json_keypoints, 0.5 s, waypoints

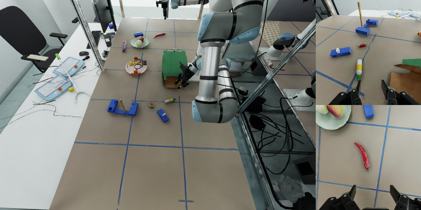R 348 -746 201, -7 2 -100, 12 -99 -3, 88. L 236 305 115, 59 28 -76, 34 -94 -8, 57. Camera 388 1115 996, 1 -56 -83, -100 -3 1
{"right": {"points": [356.7, -749.3, 320.4, 341.7, -693.0, 202.5, 354.6, -799.8, 198.9]}, "left": {"points": [165.0, 270.5, 205.7, 248.9, 268.9, 111.8, 222.6, 340.5, 118.2]}}

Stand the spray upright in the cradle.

{"left": {"points": [140.5, 318.9, 166.3, 233.9, 316.1, 81.6, 204.2, 387.3, 81.8]}}
